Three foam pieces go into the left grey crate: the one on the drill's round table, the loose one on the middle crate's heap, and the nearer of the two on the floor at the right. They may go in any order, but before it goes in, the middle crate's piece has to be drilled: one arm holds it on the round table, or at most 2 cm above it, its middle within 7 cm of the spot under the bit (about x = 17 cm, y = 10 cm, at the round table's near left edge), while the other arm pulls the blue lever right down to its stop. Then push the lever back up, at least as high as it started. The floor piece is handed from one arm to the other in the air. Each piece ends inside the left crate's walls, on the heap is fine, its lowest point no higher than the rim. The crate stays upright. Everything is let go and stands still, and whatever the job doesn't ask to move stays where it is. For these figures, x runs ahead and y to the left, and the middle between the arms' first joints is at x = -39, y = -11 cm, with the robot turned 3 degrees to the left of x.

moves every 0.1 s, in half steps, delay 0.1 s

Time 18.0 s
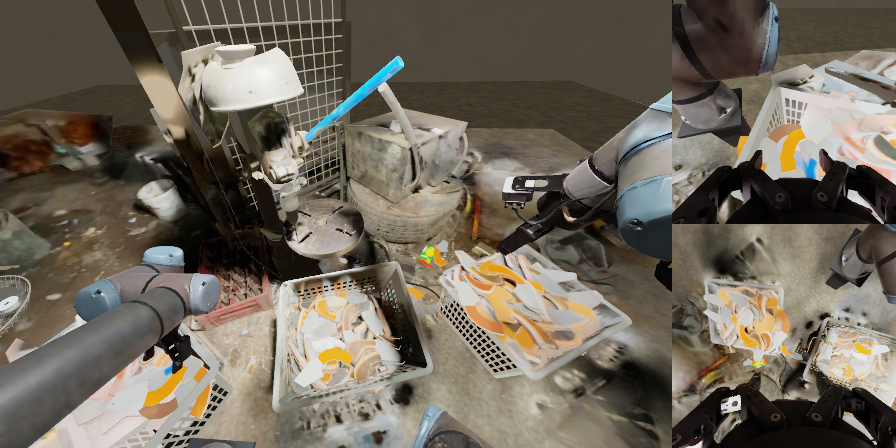C543 R594596332500596527414514452087 L379666290481583448405497530088

R497506507495490496500
R498502504
hold
hold
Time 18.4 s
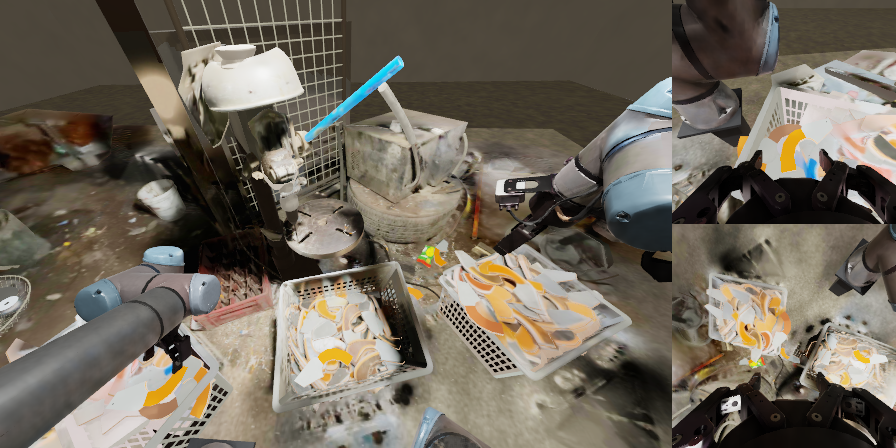C543 R593597334500597524417514446087 L379666290481583448405497530088

R501500503
R504502506498494499500
R509506515496488498500
R512512523493480497500
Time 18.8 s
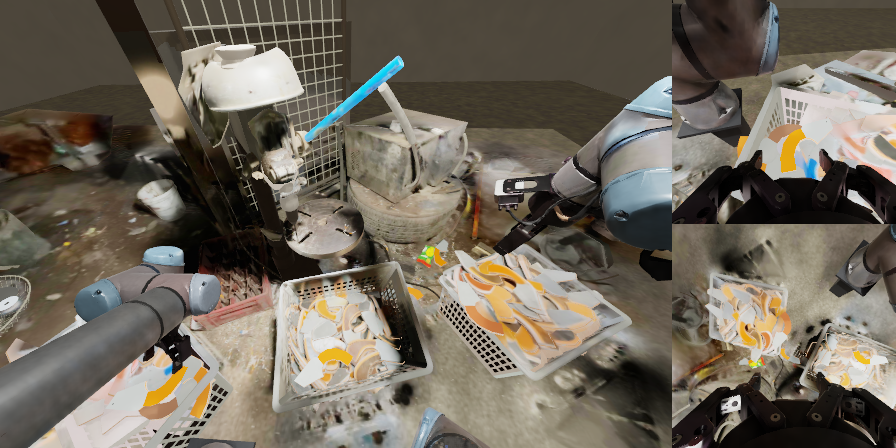C543 R593597334501597524418514445087 L379666290481583448405497530088

R517520531489470495500
R521528542485462494500
R526536552483454493500
R530544563479444493500
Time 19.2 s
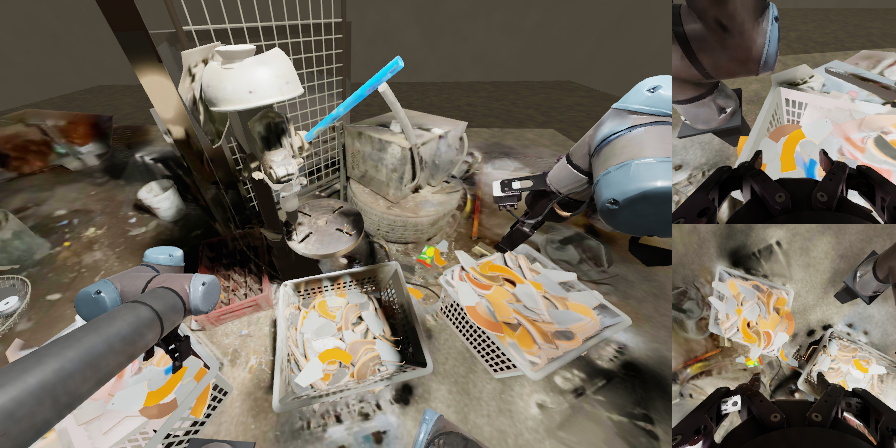C543 R595599338500598520425513436087 L379666290481583448405497530088

R532554572477436492500
R533564581475428493500
R534578588472422495500
R533590597469416496500
